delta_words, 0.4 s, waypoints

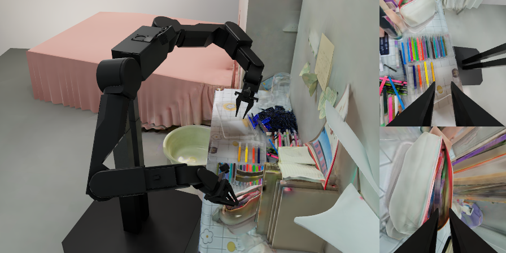R 155 971 945, 77 62 -14, 49 -71 -51, 19. L 216 872 1359, -32 81 -50, -93 -17 32, 29. Base. Camera 1067, 0 56 83, 100 0 0

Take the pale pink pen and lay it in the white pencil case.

R left 13 up 14 away 6 tipaway 0 open 16 L right 0 open 2 B500500500
